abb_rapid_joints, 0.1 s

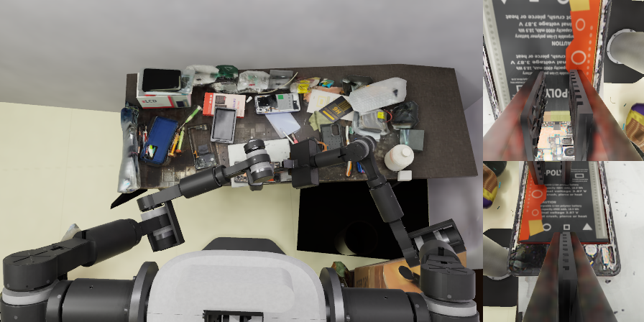R joints -75 68 66 -100 67 83 -62, 411 -117 33, -2 71 -71, 100 4 1, 0. L joints -113 -114 157 -81 -13 109 15, 398 -40 33, 2 -4 -100, -100 -3 -2, 15. Camera 60 -14 1280, 29 2 -96, 3 -100 -1
T_ROB_R: MoveAbsJ [-75.0,68.2,65.9,-100.3,66.9,83.2,-62.4], vmax, fine, tool0;
T_ROB_R: g_MoveTo 0.0;
T_ROB_L: MoveAbsJ [-112.6,-114.0,157.0,-81.3,-12.8,108.6,14.9], vmax, fine, tool0;
T_ROB_L: g_MoveTo 14.9;

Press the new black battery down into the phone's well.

T_ROB_R: MoveAbsJ [-75.0,68.2,65.9,-100.2,67.0,83.1,-62.4], vmax, fine, tool0;
T_ROB_L: MoveAbsJ [-112.8,-114.4,157.0,-80.6,-12.8,108.3,14.9], vmax, fine, tool0;
T_ROB_L: g_MoveTo 14.5;
